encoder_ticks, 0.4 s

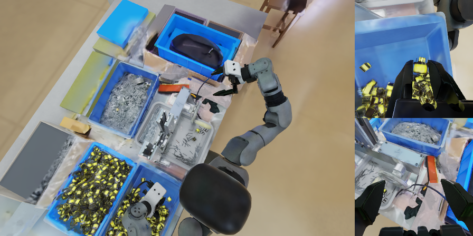R joints 38 -67 -83 -4 43 43 86, 173 -341 263, 68 43 -59, 52 -85 -3, 82. L joints -86 99 -72 -44 -47 40 -69, 137 135 127, -28 -38 -88, -96 17 23, 21. Camera 146 -6 853, 13 -23 -96, -86 -50 0
2476,1282,1109,1998,2543,2538,3026,82,1067,3174,1230,1550,1508,2499,1267,21

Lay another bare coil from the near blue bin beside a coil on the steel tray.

2476,1282,1109,1998,2543,2538,3026,82,1054,3118,1247,1525,1445,2534,1331,15
